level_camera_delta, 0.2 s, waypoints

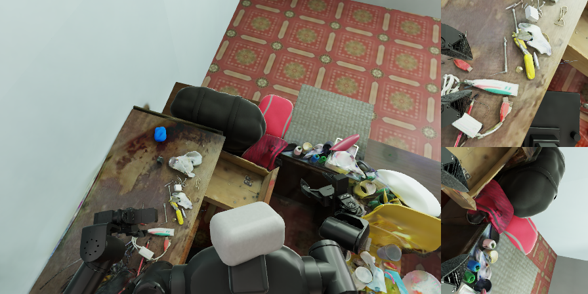R 377 1078 367, -24 59 77, 95 -1 30, 92. L -307 1085 169, 18 98 9, 12 7 -99, 46. Camera 1198, -1 91 42, 100 1 0

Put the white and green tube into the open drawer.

L524531488492516510499
